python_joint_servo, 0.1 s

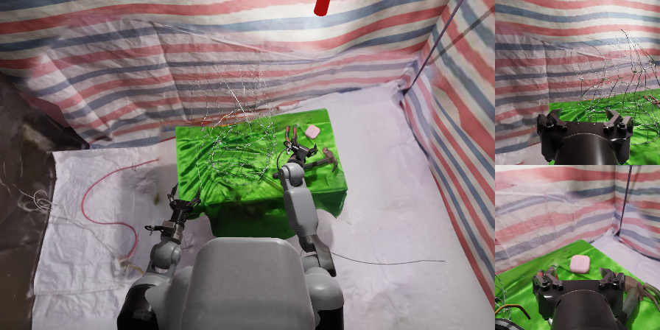R joints -43 78 16 78 36 -25 42, 687 -312 101, 79 -36 -49, -43 -90 -3, 88. L joints 101 -71 -30 -129 -15 12 -4, 417 215 199, 96 -12 -27, -13 -99 -1, 88. Camera 67 -32 1264, 38 0 -92, 1 -100 0
right.servo_j([-0.755, 1.355, 0.272, 1.366, 0.629, -0.437, 0.730])
right.gripper.move(0.088)
left.servo_j([1.756, -1.245, -0.523, -2.246, -0.268, 0.211, -0.065])
left.gripper.move(0.088)

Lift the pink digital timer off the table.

right.servo_j([-0.645, 1.349, 0.226, 1.235, 0.714, -0.421, 0.793])
